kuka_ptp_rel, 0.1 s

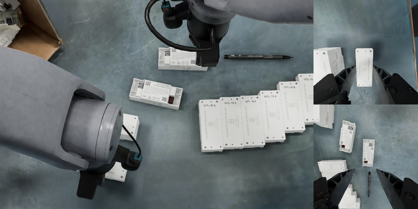R joints 9 -77 -49 -71 60 32 42, 462 -89 85, 0 0 -100, 100 0 0, 53. L joints -9 -74 59 -112 -70 35 -3, 264 97 21, 1 1 -100, -98 22 0, 37. Camera 109 -6 857, 30 0 -95, 0 -100 0

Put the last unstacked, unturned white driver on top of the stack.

R: GRIP(53.7)
L: PTP_REL {A1 -1.02, A2 0.24, A3 -0.23, A4 -0.76, A5 -0.28, A6 0.25, A7 -0.34}
L: GRIP(24.7)
